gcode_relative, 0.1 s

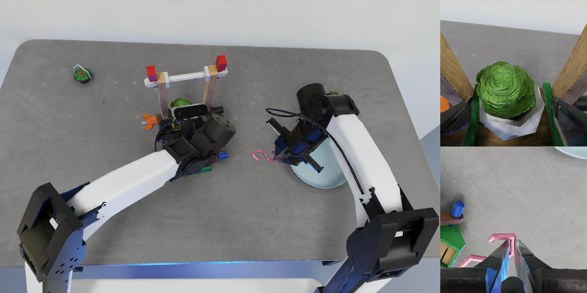R 353 -205 149, 4 27 -96, -67 -70 -23, 5. L 448 28 185, 86 22 -46, 25 -97 0, 73. Camera 3 -1 842, 48 -7 -88, -1 -100 8

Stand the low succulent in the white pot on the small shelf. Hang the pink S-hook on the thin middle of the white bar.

T1 G91 G1 X-2.5 Y5.5 Z4.7 A0.7 B0.0 C-1.4 S0.0
T2 G91 G1 X-3.9 Y-1.6 Z2.9 A-0.1 B-0.1 C-0.1 S73.9
